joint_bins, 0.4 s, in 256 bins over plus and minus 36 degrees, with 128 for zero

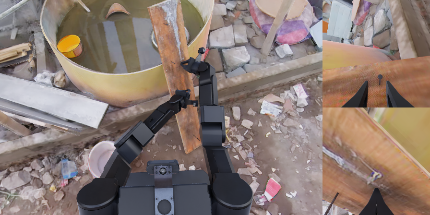R joints -52 3 -1 -50 -52 -4 63, 700 -125 632, 60 64 -48, 7 -64 -77, 0. L joints 43 7 -51 53 -36 -19 -13, 588 -161 507, 70 -58 -41, -53 -5 -84, 23. Camera -8 3 1603, 42 0 -91, -3 -100 -1

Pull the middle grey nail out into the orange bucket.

128 128 128 130 128 129 127 0 142 143 123 82 129 145 148 0
